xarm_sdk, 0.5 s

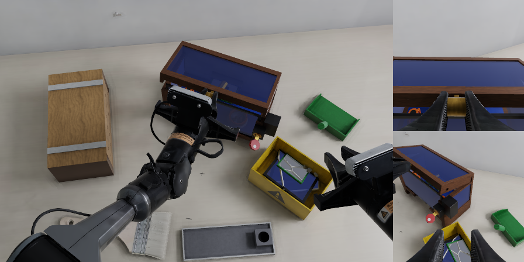R 260 -236 275, 85 22 -47, 25 -97 -1, 25. L 449 -49 194, 84 -46 -28, -48 -88 0, 16. Camera 4 33 950, 44 -6 -89, -13 -99 0
right.set_servo_cartesian([260.2, -235.9, 275.0, -179.3, -61.8, 13.6])
right.set_gripper_position(214)
left.set_servo_cartesian([449.3, -48.8, 194.3, -179.8, -73.5, -29.1])
left.set_gripper_position(137)

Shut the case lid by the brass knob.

right.set_servo_cartesian([260.2, -236.1, 275.0, -179.4, -61.8, 13.6])
right.set_gripper_position(221)
left.set_servo_cartesian([444.3, -45.7, 158.1, -178.4, -70.6, -30.8])
left.set_gripper_position(94)
